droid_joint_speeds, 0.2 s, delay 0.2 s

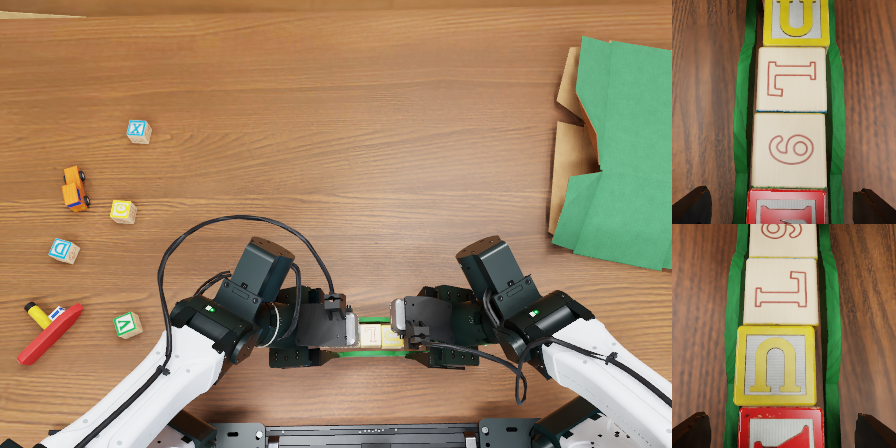R joints 29 68 26 -26 -33 -55, 153 -63 68, 1 62 -78, 100 -1 1, 58. L joints -29 69 27 -26 32 54, 153 55 75, 2 -63 -77, -100 0 -2, 57. Camera 37 37 882, 33 1 -94, -2 -100 -1

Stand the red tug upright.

[-0.10, -0.18, 0.34, -0.69, -0.03, -0.14, 0.41, 0.10, -0.21, 0.34, -0.68, 0.02, 0.11, 0.41]
